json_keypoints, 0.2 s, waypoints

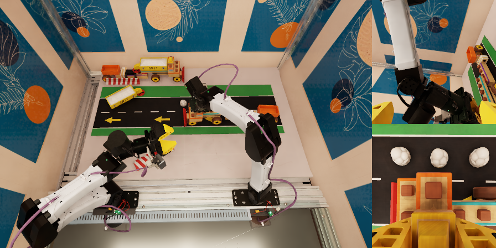R 401 -71 131, 49 3 -87, 3 -100 -2, 31. L 159 46 283, 25 -97 3, -12 -6 -99, 76. Camera -166 -1 943, 50 -1 -87, -1 -100 0
{"right": {"points": [341.8, -75.0, 235.2, 400.2, -45.8, 131.4, 401.7, -96.7, 130.4]}, "left": {"points": [128.5, 162.1, 279.4, 153.4, 43.0, 235.7, 164.6, 49.1, 330.8]}}

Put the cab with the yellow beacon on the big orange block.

{"right": {"points": [336.4, -75.7, 213.0, 385.9, -67.3, 103.6, 386.7, -87.3, 104.2]}, "left": {"points": [128.7, 162.0, 279.5, 153.4, 42.8, 235.3, 164.9, 49.1, 331.5]}}
